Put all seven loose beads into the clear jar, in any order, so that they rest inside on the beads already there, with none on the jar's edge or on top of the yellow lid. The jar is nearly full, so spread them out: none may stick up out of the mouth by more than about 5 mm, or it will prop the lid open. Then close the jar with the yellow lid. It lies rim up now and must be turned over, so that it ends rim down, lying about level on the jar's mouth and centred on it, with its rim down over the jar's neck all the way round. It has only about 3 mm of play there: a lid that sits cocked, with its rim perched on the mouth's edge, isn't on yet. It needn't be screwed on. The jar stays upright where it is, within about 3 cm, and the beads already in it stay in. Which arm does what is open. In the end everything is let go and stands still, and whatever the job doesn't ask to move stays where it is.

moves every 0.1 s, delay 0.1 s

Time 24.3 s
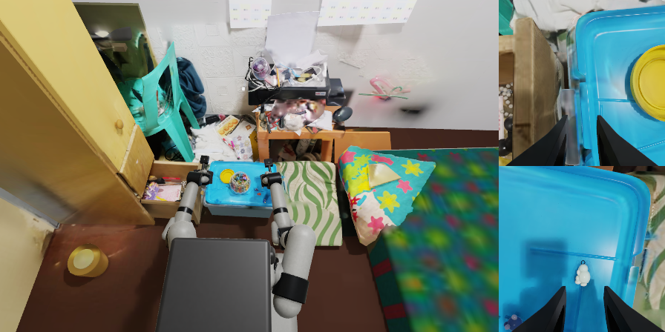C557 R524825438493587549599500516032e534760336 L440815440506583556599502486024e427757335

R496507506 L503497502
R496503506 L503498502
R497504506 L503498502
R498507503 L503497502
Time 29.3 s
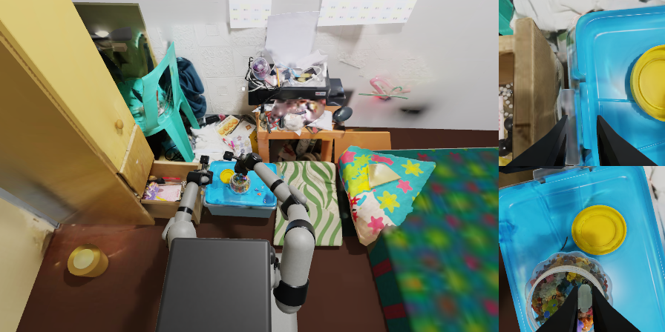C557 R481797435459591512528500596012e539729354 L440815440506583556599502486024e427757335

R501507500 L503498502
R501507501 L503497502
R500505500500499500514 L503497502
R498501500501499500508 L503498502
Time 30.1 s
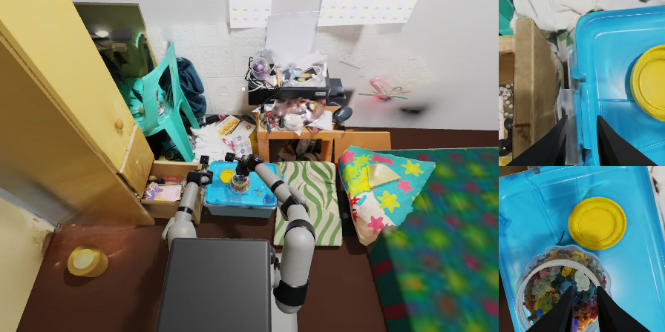C557 R483800436460591512528500596020e540730354 L440815440506583556599502486024e427757335

R498499500 L503497502
R509494494500497500500 L503498502
R520488489501494499500 L503498502
R531488485502483496500 L503497502
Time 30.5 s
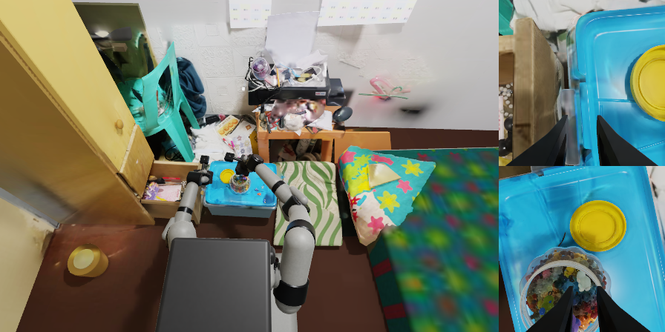C557 R483798434459591512525498597020e542729353 L440815440506583556599502486024e427757335

R536490485504474493500 L504497502
R534490487505469492500 L503498502
R532490488505468491500 L503498502
R530494488505468491500 L503497502
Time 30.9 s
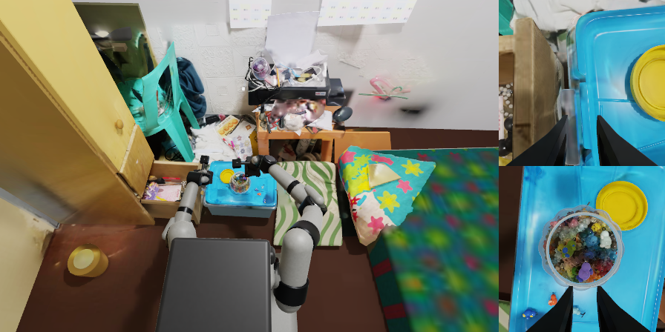C557 R495794428464593503487492599020e555724350 L440815440506583556599502486024e427757335

R529497488505468491500 L503497502
R528501488505467491505 L503498502
R530505489505468491505 L503498502
R529511490505469491506 L503497502
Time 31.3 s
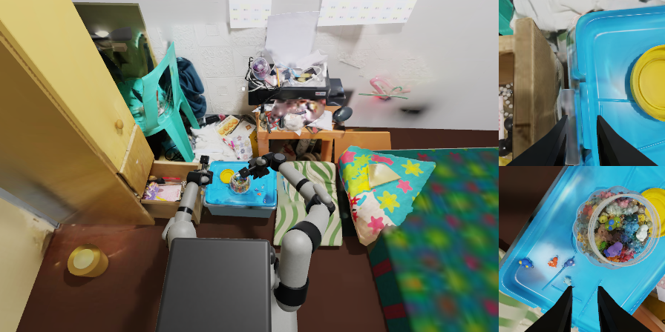C557 R505793423476597497436487576024e560719349 L440815440506583556599502486024e427757335

R527514491505468490500 L503497502
R522519493505468491505 L503498502
R516520496505468492500 L503498502
R508523497505470494505 L503498502
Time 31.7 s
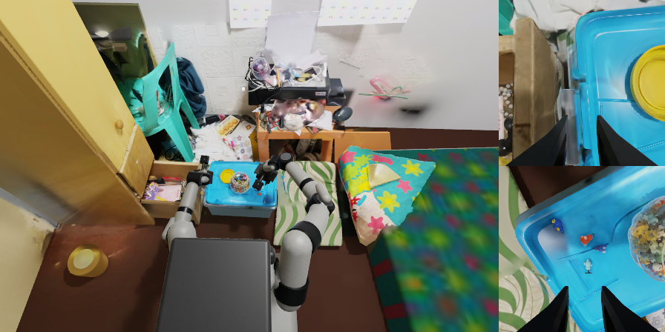C557 R517801420493600497407495537029e558719350 L440815440506583556599502486024e427757335

R505527496504471494500 L503497502
R501531492502480496500 L503497502
R497532489501488499500 L503497502
R496525490500495501500 L503498502
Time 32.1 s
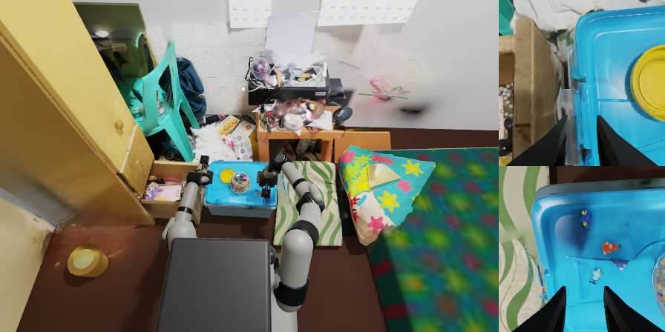C557 R519812418500600501400500507032e552723352 L440815440506583556599502486024e427757335

R498518491 L503498502
R498509496 L503498502
R500503500 L503497502
L504497502
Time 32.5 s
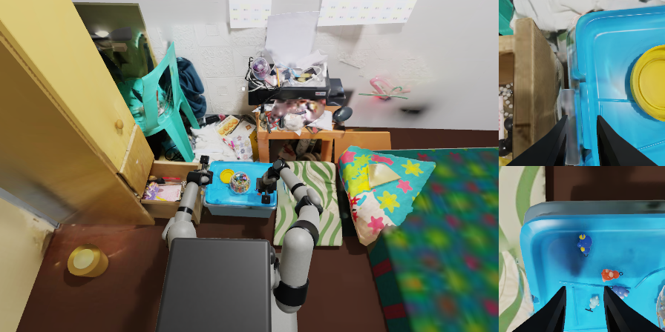C557 R518817414499600499400499506032e552727351 L440815440506583556599502486024e427757335

L503497502
L503498502
L503498502
L503498502
L503497502
L503497502
L503498502
L503498502
L503497502
L503497502
L503498502
L503498502
L503497502
L504497502
L503498502
L503498502
L503497502
L503497502
L503498502
L503498502
L503497502
L503497502
R499506491 L503498502
R498511483 L503498502
